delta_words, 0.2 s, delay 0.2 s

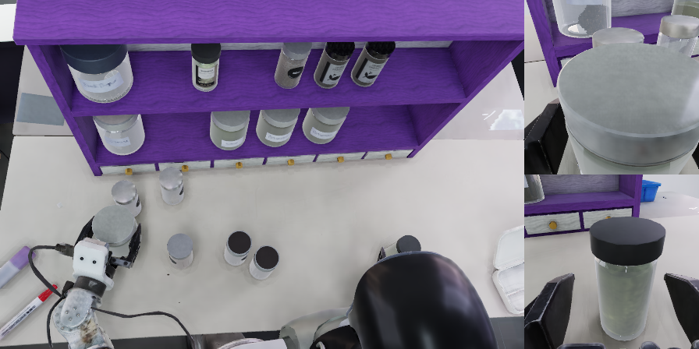R 377 811 201, 10 14 99, 99 0 -10, 64. L -150 795 239, 23 15 96, 97 -1 -23, 69. Camera 859, 12 91 40, 99 -13 0

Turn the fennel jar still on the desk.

R right 4 down 2 away 8 tipaway 0 open 1 L left 2 up 7 near 1 tipaway 1 ccw 4 close 12
